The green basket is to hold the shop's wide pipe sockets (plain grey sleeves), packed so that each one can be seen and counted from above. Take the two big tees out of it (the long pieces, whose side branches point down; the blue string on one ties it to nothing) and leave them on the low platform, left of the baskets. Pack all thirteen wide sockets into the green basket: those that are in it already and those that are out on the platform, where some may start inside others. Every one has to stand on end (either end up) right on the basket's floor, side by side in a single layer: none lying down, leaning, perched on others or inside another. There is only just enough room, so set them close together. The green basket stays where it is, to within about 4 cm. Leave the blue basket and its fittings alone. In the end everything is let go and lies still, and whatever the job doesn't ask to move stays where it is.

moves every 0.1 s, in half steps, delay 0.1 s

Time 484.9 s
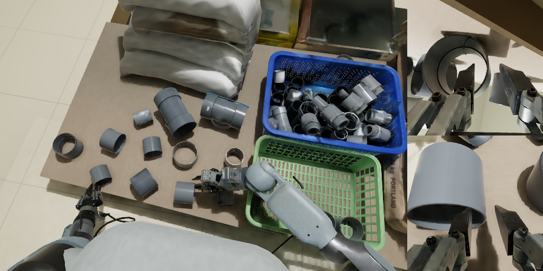C568 R490747297425566506507499600024e603679225 L394751300483554582407519468025e370638194

R502504504500500500478 L495500509503500501478
R502502504500500500488 L499500503500500500488e516508480
R502500504500500500495 Le516508480
R502498504500500500495
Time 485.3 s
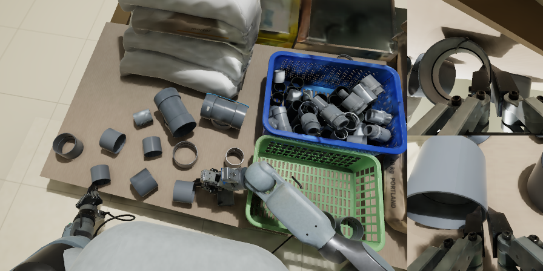C568 R490748298425566506508499600006e602680226 L394752301483554583407519468005e374641189

R502498504500500500494
hold
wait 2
R500488500 L499490498
R500478500 L500478500
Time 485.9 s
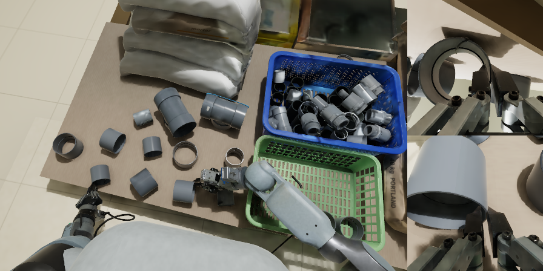C568 R490747298426566506507499600006e602680226 L394752301482554582407519468005e374640189

R503448501 L510442502488498496496e489450489
R507426501 L517414504477498492496e475416502
R519392505 L550388512463500485496
R533372506 L577390507448500480496
